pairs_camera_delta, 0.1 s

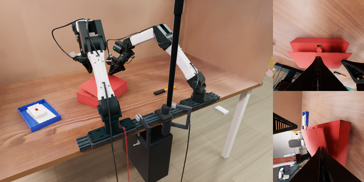R -159 -108 1134, -61 76 -23, 28 47 84, 0. L -264 -114 1057, 7 89 44, 48 -42 77, 0. Camera 565, 0 -87 -49

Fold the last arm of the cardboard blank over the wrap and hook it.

R: position x=+0 y=+0 z=+0 | L: position x=-5 y=+4 z=+8 rotation rx=-0.2 ry=+0.6 rz=-1.8
